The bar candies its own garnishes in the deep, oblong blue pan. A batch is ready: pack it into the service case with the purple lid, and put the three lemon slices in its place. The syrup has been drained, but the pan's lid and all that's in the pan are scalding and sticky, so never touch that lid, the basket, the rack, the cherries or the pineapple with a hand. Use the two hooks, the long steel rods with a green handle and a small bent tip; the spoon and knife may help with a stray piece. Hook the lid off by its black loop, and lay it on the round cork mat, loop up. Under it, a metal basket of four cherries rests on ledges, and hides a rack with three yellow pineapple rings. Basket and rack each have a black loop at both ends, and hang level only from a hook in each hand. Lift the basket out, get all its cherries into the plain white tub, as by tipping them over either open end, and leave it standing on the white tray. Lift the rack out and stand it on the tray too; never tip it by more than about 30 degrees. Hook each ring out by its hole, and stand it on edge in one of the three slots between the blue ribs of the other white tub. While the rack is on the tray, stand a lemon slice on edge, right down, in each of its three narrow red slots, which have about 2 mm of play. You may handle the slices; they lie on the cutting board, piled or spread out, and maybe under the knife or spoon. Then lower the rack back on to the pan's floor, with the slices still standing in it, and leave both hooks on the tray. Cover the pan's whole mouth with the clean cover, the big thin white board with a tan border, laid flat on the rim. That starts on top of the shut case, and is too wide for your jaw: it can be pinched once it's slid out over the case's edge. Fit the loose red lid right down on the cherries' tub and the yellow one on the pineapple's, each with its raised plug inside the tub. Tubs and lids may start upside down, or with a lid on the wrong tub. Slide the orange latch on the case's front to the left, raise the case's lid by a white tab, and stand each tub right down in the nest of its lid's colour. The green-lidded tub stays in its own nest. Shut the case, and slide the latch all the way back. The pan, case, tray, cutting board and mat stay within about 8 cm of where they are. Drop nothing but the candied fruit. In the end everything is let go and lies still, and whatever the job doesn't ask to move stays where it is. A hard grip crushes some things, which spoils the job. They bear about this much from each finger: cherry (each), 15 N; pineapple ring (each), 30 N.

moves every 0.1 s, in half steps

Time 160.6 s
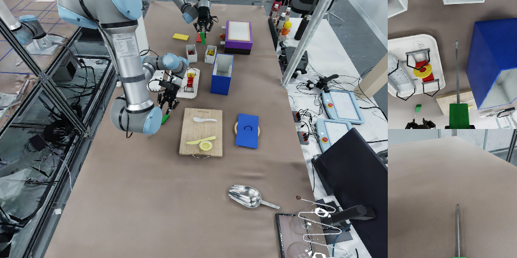C555 R454732436463564433413501549048 L515687561499560420597481484026

L385504295509488509490
L367500293511488509490
L359494306511490509490
L367490337511492507490
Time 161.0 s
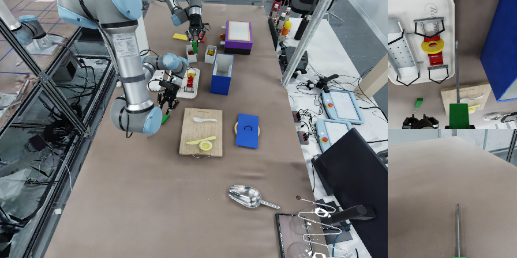C555 R454732436463564433413501549048 L500688534500564423598486489026

L392490381509494505490
L428492422506496503490
L456494455
L477496477
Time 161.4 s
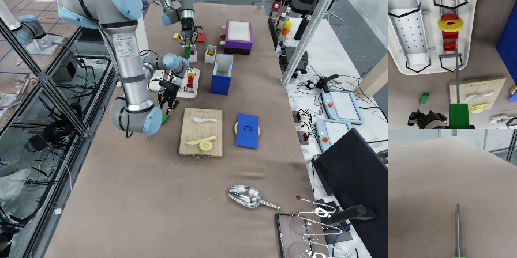C555 R454732436463564433413501549048 L489687523501566425599487490026

L489498489
L493498495
L496498497
L498498496
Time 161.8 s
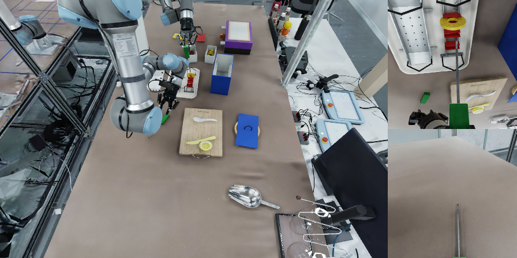C555 R454732436463564433413501549048 L489687522501567426599488490026

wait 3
L498512498
L498524500
L498536502
L500538502
L501542504
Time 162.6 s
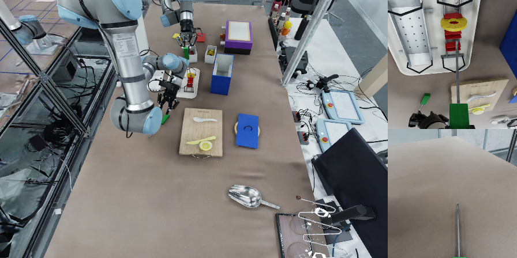C555 R454732436463564433413501549048 L488690522501566425599488490026

L501544504
L501548504
L501542504
L501544504
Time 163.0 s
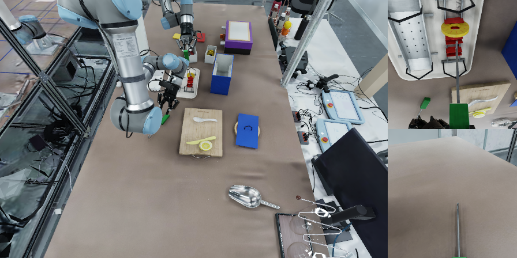C555 R454732436463564433413501549048 L488694522501566425599488490026

L501546504
L501550504
L501544504
L499532508
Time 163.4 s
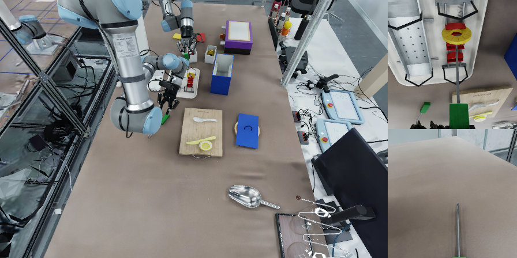C555 R454732436463564433413501549048 L488700522501566425599488490026

L500522512
L500512514
L502508516
L502502516
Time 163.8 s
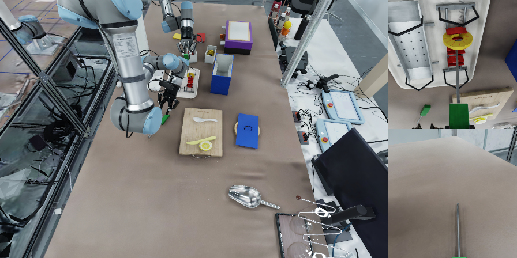C555 R454732436463564433413501549048 L488701524501567425599488490026

L502498516502500500490
L502492516
L504488516504500499490
L504488516506500499490
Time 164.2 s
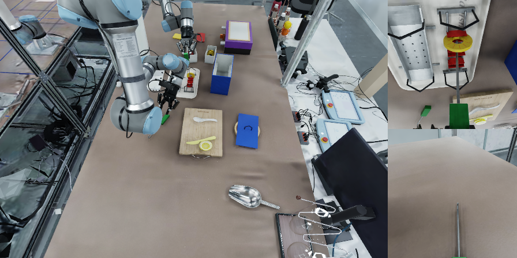C555 R454732436463564433413501549048 L488701525501567426599488490026

L504488516506500499490
L503486512506500499490
L503484508
L502484504506498499490
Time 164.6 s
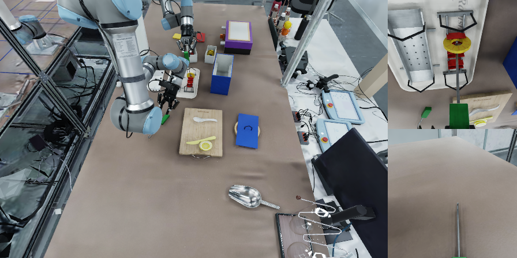C555 R454732436463564433413501549048 L489699526501569427599488490026

L502484502
L502454498506498499490
L501424492508498499490
L500394488510498499490
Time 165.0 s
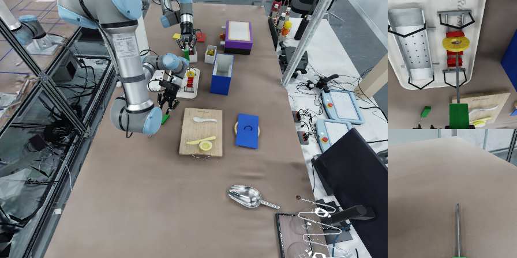C555 R454732436463564433413501549048 L489694526502571429599488491026

L500376486512500498490
L501398490510500499490
L501428494506500497490
L500458498
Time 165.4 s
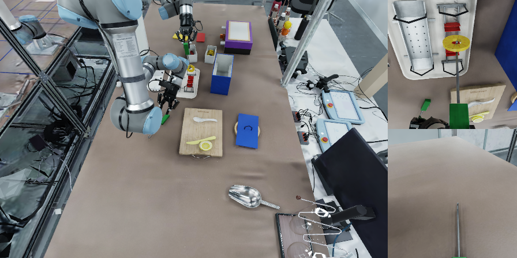C555 R454732436463564433413501549048 L489683525502574432599488490026

L500478500
L502490500
L502494500
hold
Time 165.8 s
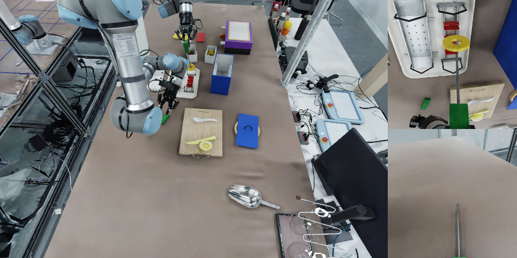C555 R454732436463564433413501549048 L488681525503574433599488490026

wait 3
L513470521
L523440541500502498490
L532412560
L537396572499504496490
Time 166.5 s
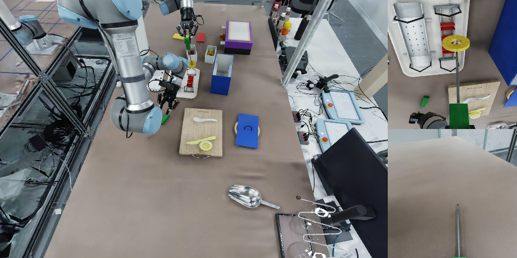C555 R454732436463564433413501549048 L491674528503574432599487490026

L530416559
L519442542
L511468525
L506484513
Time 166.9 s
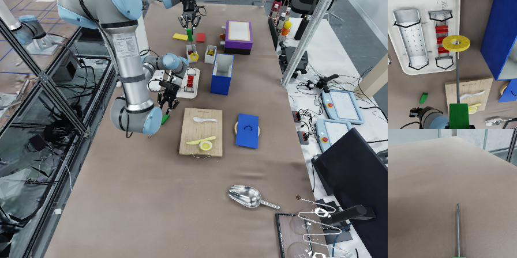C555 R454732436463564433413501549048 L494666534503573432598485489026

L503494506
hold
L498506498
L498508498
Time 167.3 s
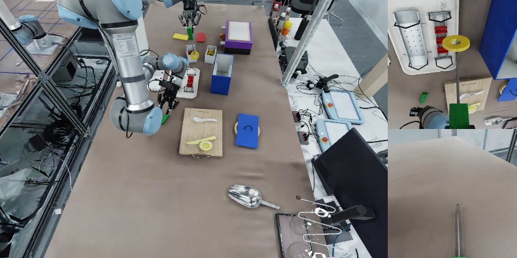C555 R454732436463564433413501549048 L494664535503573432598485489026

L498508498
L498508496
L498506496
L498506496
L498506496
L498506496
L498506496
L498506496
L498506496
L500504498
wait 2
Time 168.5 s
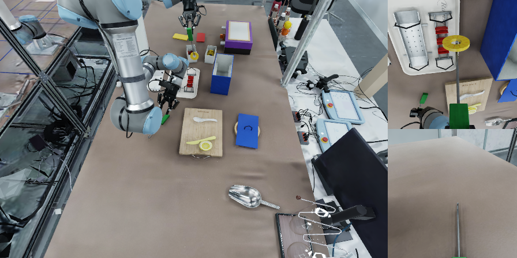C555 R454732436463564433413501549048 L494665535503573432598485489026

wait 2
L509504509
L535520536500502498490
L569540580499506494490
L606562634499508490490
L628574687498512488490
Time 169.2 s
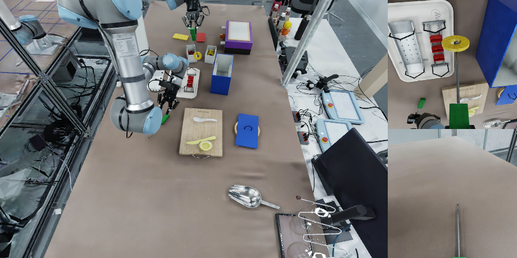C555 R454732436463564433413501549048 L501669542503573432598484487026

L605560662499510490490
L605558692498510488490
L595554706498510488490
L583548711498510488490
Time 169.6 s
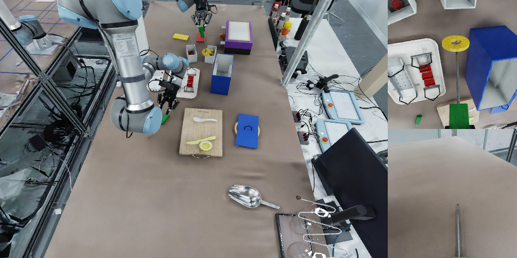C555 R454732436463564433413501549048 L514677565503572431596479483026

L565538683499508490490
L543524632499506494490
L525514584
L512506545
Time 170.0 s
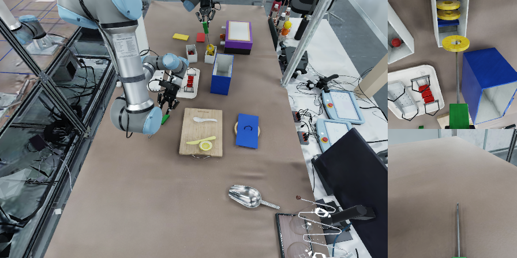C555 R454732436463564433413501549048 L520680581504572431595476480026

L505502524
L503500512
L503500508
L503500506
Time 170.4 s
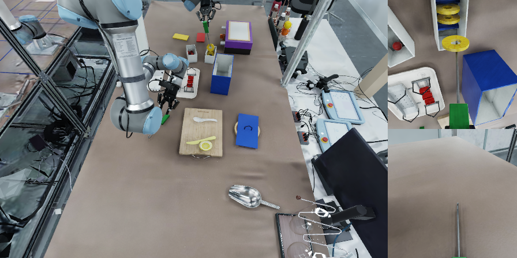C555 R454732436463564433413501549048 L521681584503572431595476480026

L502500504
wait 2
L502512500
L502524498
L501534496
L499542494
L499544496
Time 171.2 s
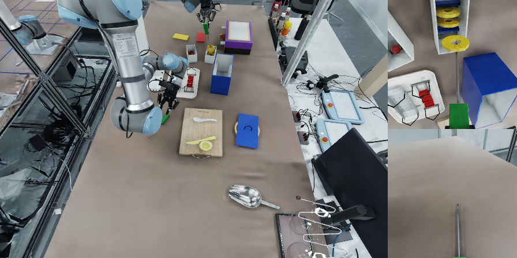C555 R454732436463564433413501549048 L521684584504572431595476480026

L499548496
L500542498
L498544498
L498544498498502500490
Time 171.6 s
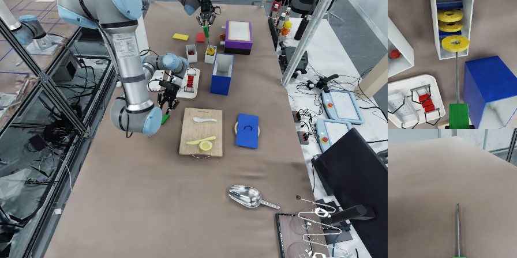C555 R454732436463564433413501549048 L521690584504572431595476480026

L498546500
L498542500
L498542500
L498544500
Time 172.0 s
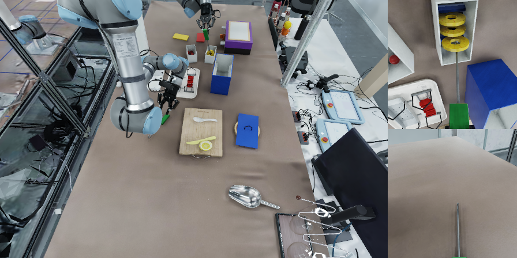C555 R454732436463564433413501549048 L521695584503572430595476479026

L498546498
L498542498
L499536506496500501490
L500528514492502501490
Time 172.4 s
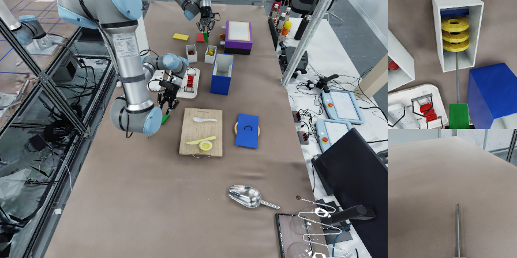C555 R454732436463564433413501549048 L521700585503571430595475479026

L501524520490502503490
L501520526488502503490
L501516520482504504490
L502512514474506505490
